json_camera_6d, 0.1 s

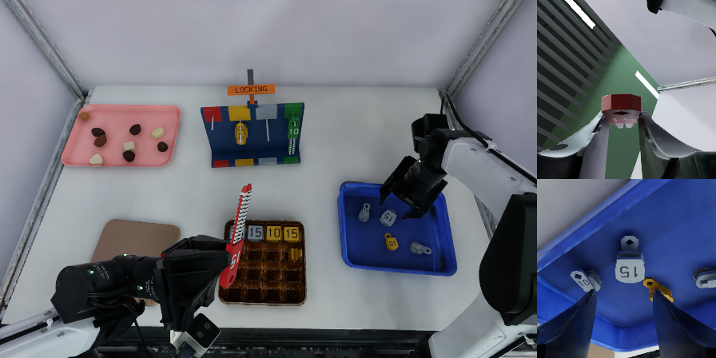R 299 65 737, 7 40 92, 75 58 -31, 47. L -48 98 383, 92 -4 -39, 37 -20 91, 26. Camera 737, 0 -49 -87
{"right": {"position": [0.299, 0.065, 0.737], "rotation": [0.655, -0.711, 0.255, 0.752, 0.581, -0.310], "gripper": 0.047}, "left": {"position": [-0.048, 0.098, 0.383], "rotation": [0.112, 0.979, 0.172, 0.372, -0.202, 0.906], "gripper": 0.026}}

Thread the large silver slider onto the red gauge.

{"right": {"position": [0.299, 0.073, 0.734], "rotation": [0.636, -0.716, 0.288, 0.768, 0.554, -0.320], "gripper": 0.047}, "left": {"position": [-0.048, 0.099, 0.383], "rotation": [0.111, 0.979, 0.172, 0.372, -0.201, 0.906], "gripper": 0.000}}
